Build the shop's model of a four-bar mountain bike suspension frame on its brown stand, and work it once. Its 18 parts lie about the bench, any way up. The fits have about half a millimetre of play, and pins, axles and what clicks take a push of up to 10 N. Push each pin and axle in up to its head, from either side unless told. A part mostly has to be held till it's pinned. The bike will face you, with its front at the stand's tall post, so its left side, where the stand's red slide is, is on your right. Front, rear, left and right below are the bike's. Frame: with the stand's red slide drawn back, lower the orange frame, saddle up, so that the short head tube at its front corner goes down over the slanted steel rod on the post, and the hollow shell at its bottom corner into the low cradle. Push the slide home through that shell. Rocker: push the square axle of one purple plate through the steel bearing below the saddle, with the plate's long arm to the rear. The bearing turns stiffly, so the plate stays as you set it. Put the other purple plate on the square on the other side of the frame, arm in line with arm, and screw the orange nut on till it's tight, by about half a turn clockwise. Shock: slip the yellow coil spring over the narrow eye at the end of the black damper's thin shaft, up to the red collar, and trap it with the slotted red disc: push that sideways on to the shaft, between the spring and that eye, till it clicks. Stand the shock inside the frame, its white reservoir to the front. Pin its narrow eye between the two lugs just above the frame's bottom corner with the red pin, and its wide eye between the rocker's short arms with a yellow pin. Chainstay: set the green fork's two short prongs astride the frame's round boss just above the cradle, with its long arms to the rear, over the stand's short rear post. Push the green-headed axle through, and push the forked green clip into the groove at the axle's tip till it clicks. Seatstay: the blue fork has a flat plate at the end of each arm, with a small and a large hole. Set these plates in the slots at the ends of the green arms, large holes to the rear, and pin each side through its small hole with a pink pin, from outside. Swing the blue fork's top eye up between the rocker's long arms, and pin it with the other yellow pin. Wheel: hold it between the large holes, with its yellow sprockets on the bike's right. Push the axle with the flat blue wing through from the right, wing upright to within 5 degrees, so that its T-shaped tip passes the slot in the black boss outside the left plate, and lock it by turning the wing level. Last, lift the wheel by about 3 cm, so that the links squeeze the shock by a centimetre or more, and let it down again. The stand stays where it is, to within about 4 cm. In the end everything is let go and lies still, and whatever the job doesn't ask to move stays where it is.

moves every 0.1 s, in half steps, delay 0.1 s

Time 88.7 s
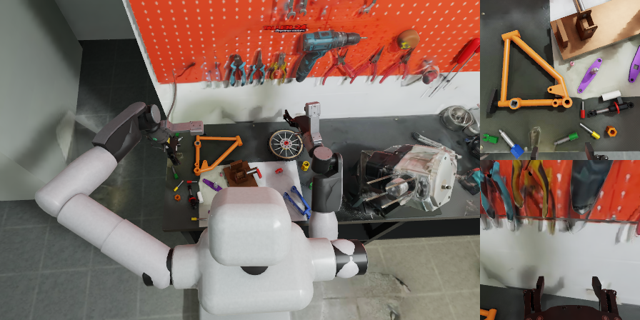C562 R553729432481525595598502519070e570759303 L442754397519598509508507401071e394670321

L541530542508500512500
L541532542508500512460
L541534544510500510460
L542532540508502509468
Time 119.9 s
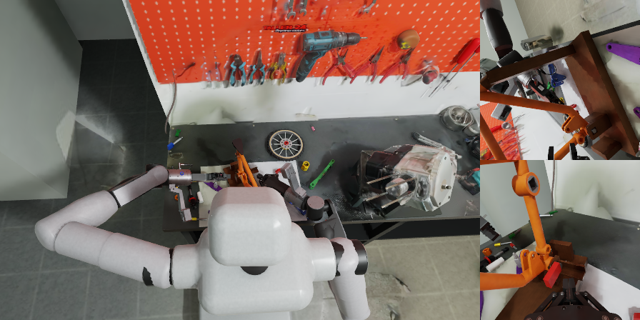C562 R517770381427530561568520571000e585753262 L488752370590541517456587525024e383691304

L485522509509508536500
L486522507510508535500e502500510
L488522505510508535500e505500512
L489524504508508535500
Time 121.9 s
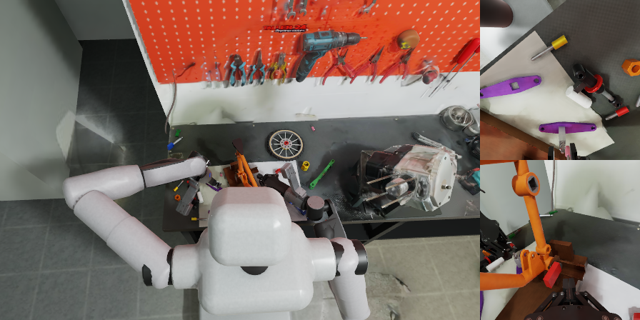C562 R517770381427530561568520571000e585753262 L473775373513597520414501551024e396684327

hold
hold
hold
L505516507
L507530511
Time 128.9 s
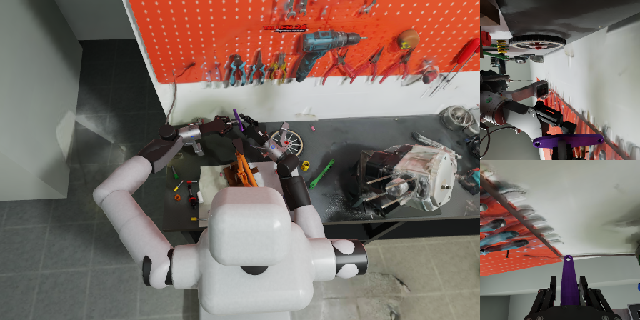C562 R498738429428486568472596490034e565758306 L496737423596501529470502596012e407706335

R490502510
R488500511
R488498511e514494517
R488498508e517492517
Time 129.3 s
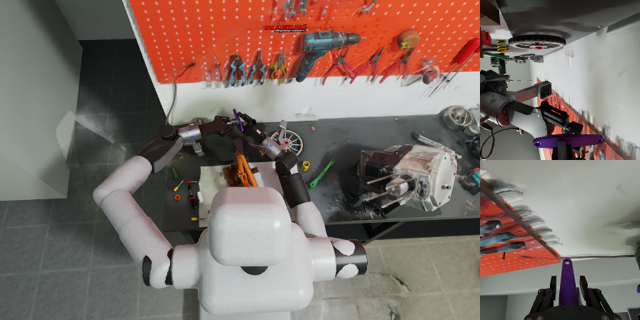C562 R497738431428486568472596490034e566758308 L496737423596501529470502596012e407706335

R493504505501500496490
R495502503500500497490
R499502502500500500480
R499502502500500500484
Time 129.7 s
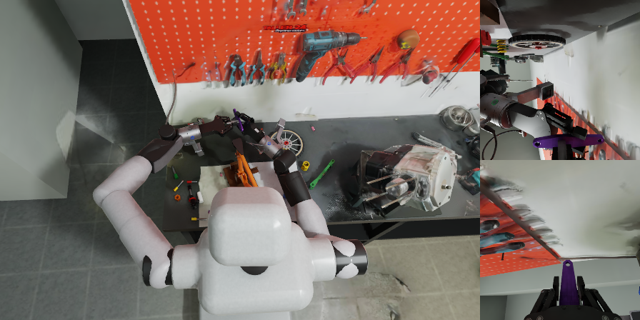C562 R495738432428486568473596491026e568757310 L496736423596501530470502596012e407706335

R500502500500500500476e515496504
R500502500500500500476e515496504
R500502500500500500476
hold
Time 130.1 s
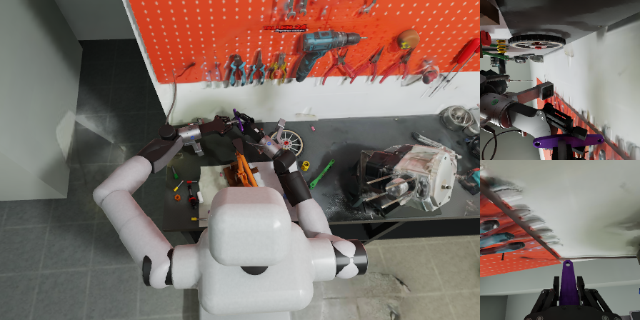C562 R495738432428486568473596491025e570756311 L496736423596501530470502596012e407706335

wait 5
L498500499500500500514
L498500499500500500511
L500500500500500500508
hold
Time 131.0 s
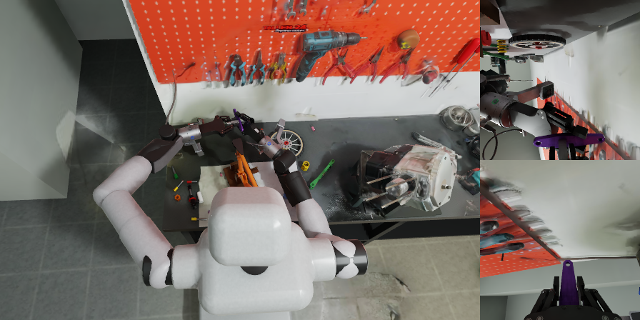C562 R495738432428486568472596491025e570756311 L496736423596501529471502596021e406706335

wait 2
L472500490
L443500481
L439502483
L459518471499502517500
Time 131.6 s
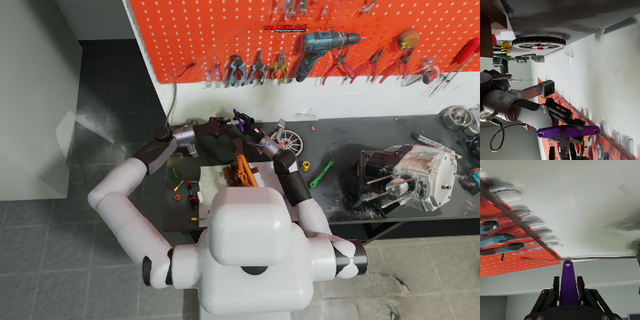C562 R495738432428486568472596491025e570756310 L488737420596501530470502595021e402704332

L474530456500506531500
R512498473505502494490e528502479 L482524456500506528500
R526496446512502489490e544508453 L489520463499506523500
R533500432515502489490 L494520466499506523500
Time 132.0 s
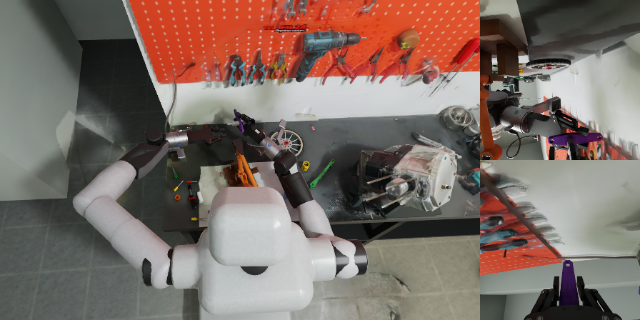C562 R497737427428486568476597495025e573757307 L484743412595521525475497597021e397699327

R524502455508502494490 L495510478501504514500
R526504456508500491490 L496510476501504514500
R533502444514500486490 L496522468501506521500
R538504435516498484490 L497520463501508521500
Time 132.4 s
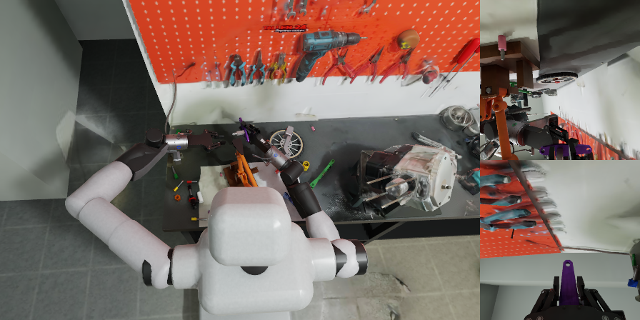C562 R502736418428485568481598502025e579758299 L484746407592532522479494598021e394696325

R524506455509498489490 L498510477500504513500
R524502458512498489490 L499512476501504514500
R527496442514494486490 L497520466502508520500
R534500434514492483490 L498520462501508521500
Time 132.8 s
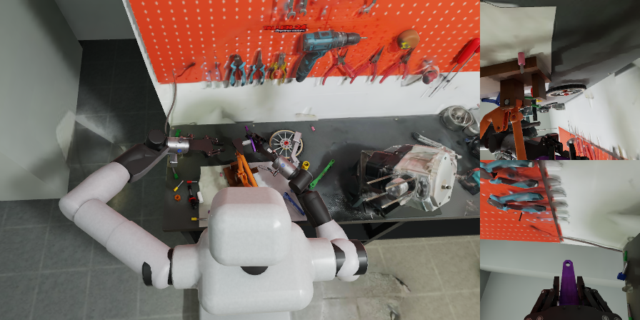C562 R507736407425484564490599512025e587756291 L483750401588543518484491598021e392693322

R523502457509496489490 L499512476500504513500
R511506483e504498483 L499516463500508518510
R502502494e494504492 L496532445502512533510
L501530436503512534507
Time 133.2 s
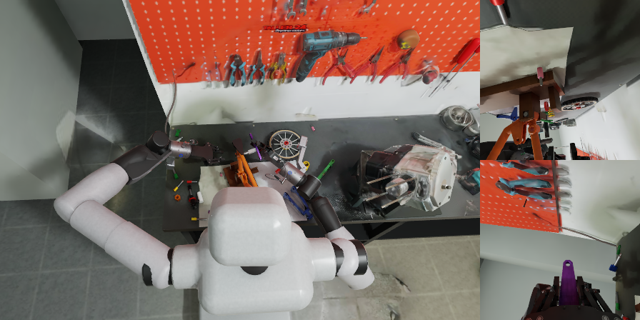C562 R511736400423486562496598517025e593754285 L483755393581557513491489599027e391690321

L504528436502512533500e493488489
L503516461500508518500
L506512461502508517500
L501526446501510530500
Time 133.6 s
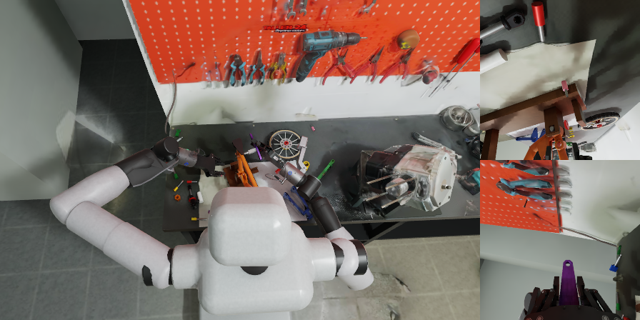C562 R511736400423486562495598517025e593754284 L482761381567574509501488599030e390687319

L506516458502508520500
L508514460502508520500
L503526446501510530500
L510516456502510520500e515468520
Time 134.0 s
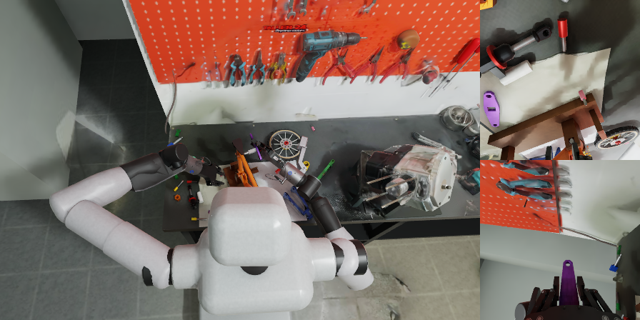C562 R511736400423486562495598517025e593754284 L483766371552585505509488599030e391684321

L510516456502508520500e521462525
L503524446502510533500
L507514457501510521500
L510514459502510520500
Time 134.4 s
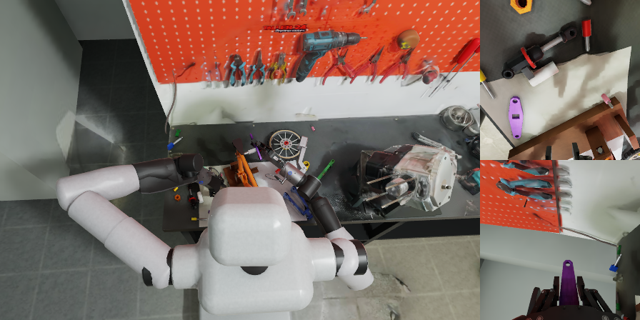C562 R511736400423486562495598517025e593754284 L485770362538592503517490598030e396678326

L508524447501508530500e550466549
L513514456499508520500e543464539
L507510467502510520500
L507514464502508523500
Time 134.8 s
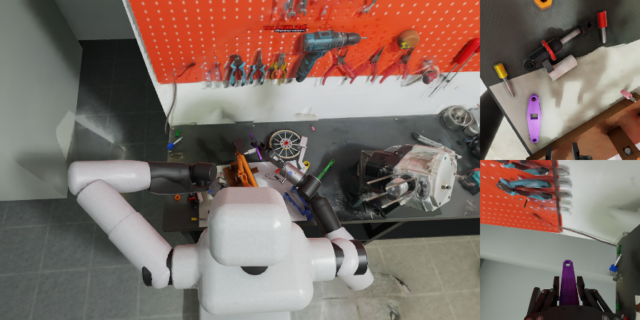C562 R511736400423486562495598517025e593754284 L485773355524597502521492597030e403674333

L513514456499508520500
L509508474498506512500e538486526
L509506479500506510500e541482523
L506506484501504514500
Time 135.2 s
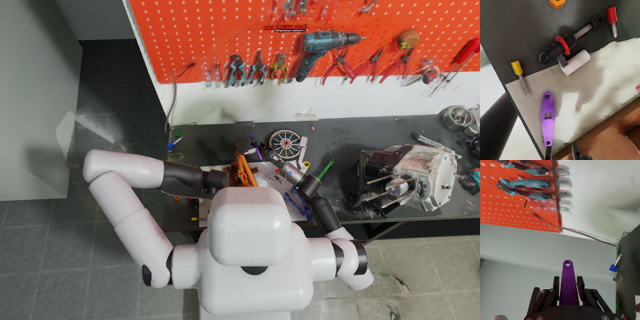C562 R511736400423486562495598517025e593754284 L487776348511599502526496596030e412672340

L507506479501504511500
L508506484499504507500
L508506484498504506500e537480515
L506504487499502507500e543474514
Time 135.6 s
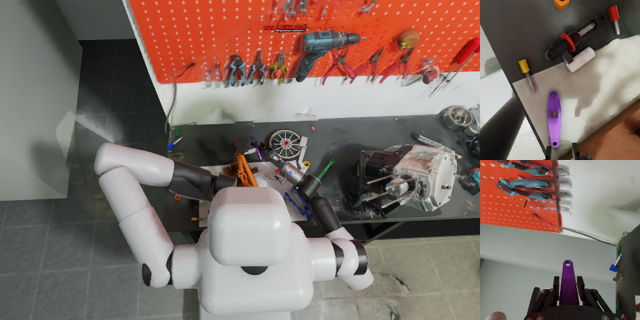C562 R511736400423486562495598517025e593754284 L488777344505600501528498596030e418671343

L501502493502504510500
L502504491501504508500
L504502495
Le514488501
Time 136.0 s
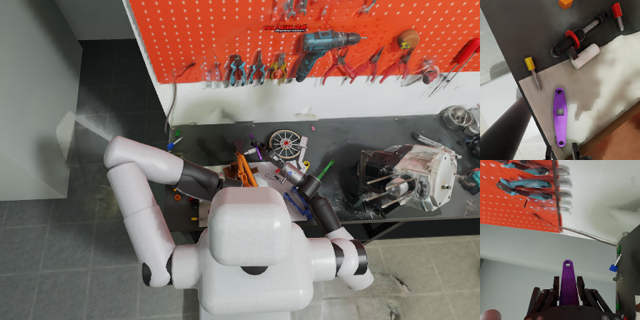C562 R511736400423486562495598517025e593754284 L489777342499600501530500595030e424668345

Le510486500
L499500504
hold
hold
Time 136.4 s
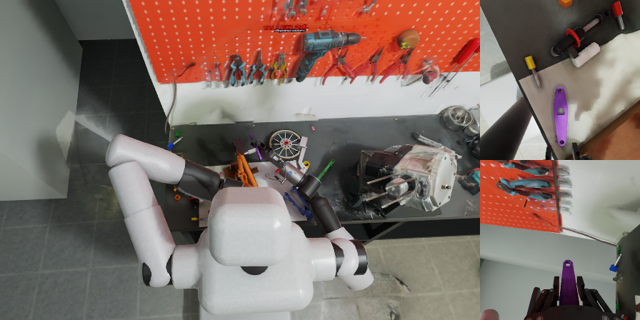C562 R511736400423486562495598517025e593754284 L489777342499600501530500595030e425667346

hold
L500518503
L500532503
L501534498
L501528498e522498508
L500518500e522488505
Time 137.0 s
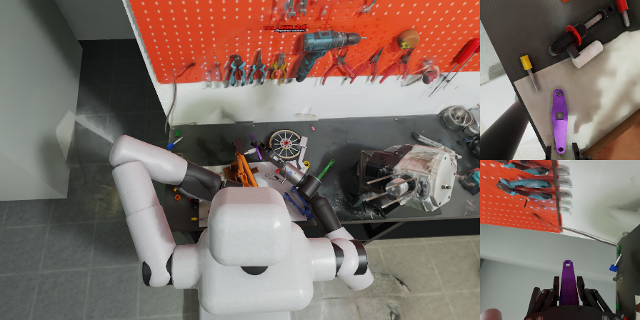C562 R511736400423486562495598517025e593754284 L489783342500600500530500595030e427670347

L496514505
L499514502
L500516497
L500516500
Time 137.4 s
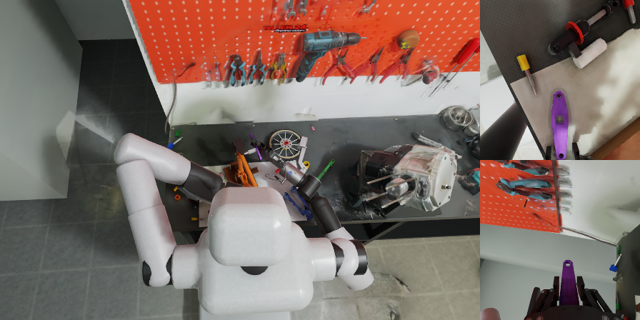C562 R511736400423486562495598517025e593754284 L489786342499600501530500595030e430670348

L500514500e510500503
L500508500500498500489e510496503
L499504502500500500489
L500502503500500500481
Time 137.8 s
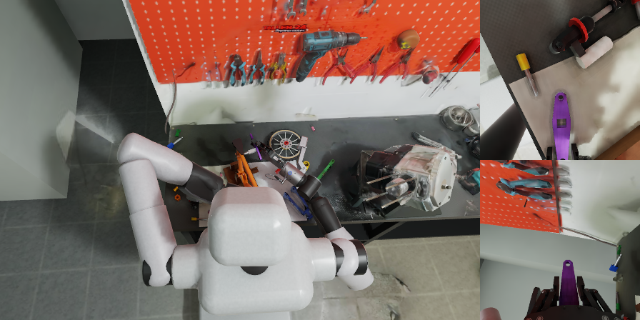C562 R511736400423486562495598517025e593754284 L489788342500600500530500595022e431670349

L500500500500500500486
L500500500500500500489
L500500500500500500489
L500500500500500500489
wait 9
L499470502498498499490
L500438503497496497490
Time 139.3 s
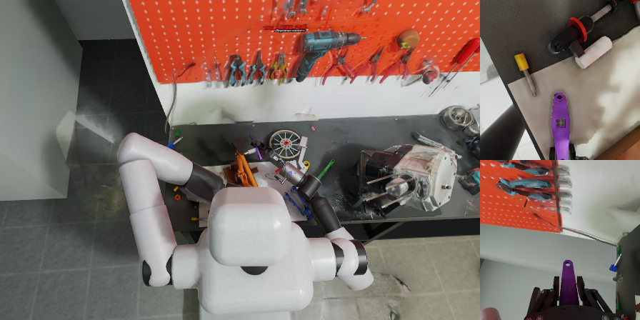C562 R511736400423486562495598517025e593754284 L489787342499600500529500596020e430669348

L502444517490486490490
L500466526484478484490
L494478532481472482490
L497480532481472482490
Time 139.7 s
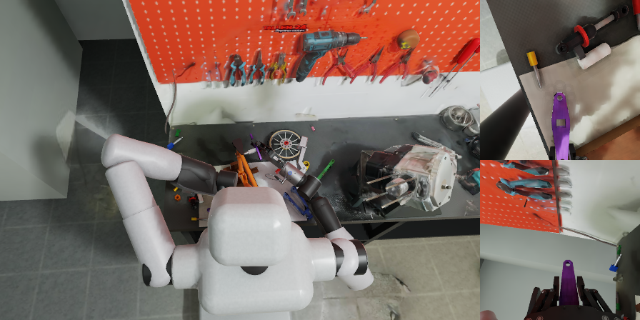C562 R511736400423486562495598517025e593754284 L489778345510599489517509598020e422665343

L496482530480472483490
L497482529480474483490e451528480
L497482529480472483490e451534480
L500482528480472481490
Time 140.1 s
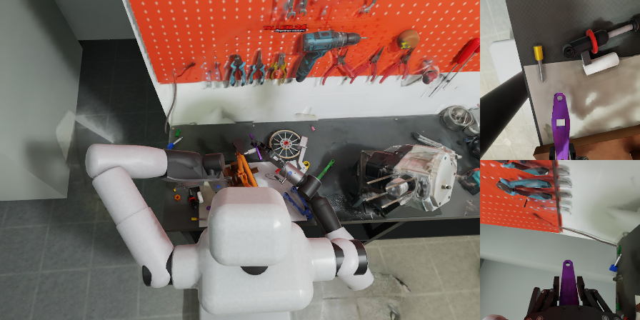C562 R511736400423486562495598517025e593754284 L489774350525594477500524597020e413668339

L500480528480474481490
L497480529478472482490
L497482529478472482490
L497482529478474482490
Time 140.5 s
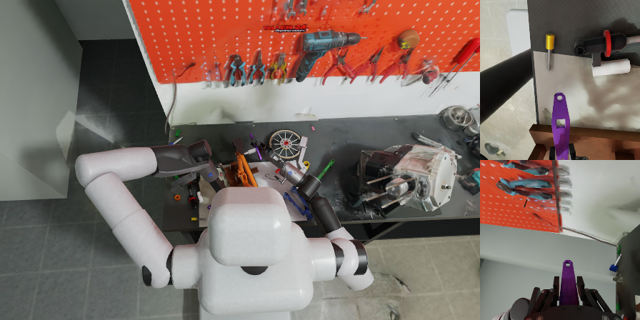C562 R511736400423486562495598517025e593754284 L488770356542585469486540591020e407673336

L498482527480474483490e475534487
L498482527481472482490e476534485
L500480526480472481490
L495482527478474482490
